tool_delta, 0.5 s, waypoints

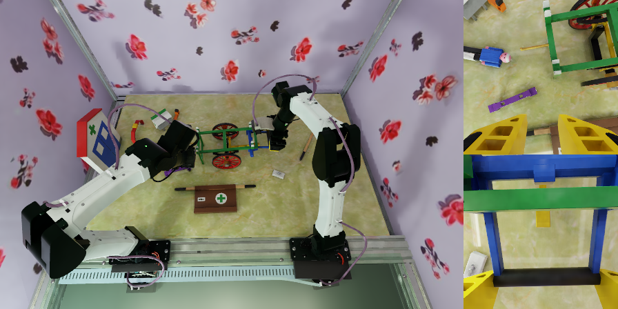R 152 747 509, -24 97 -1, -5 0 100, 79. L -159 661 386, 5 83 56, 100 1 -10, 26. Camera 847, 0 86 50, 100 0 0

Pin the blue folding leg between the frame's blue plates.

R490503493499490501459 L496498498498498500501
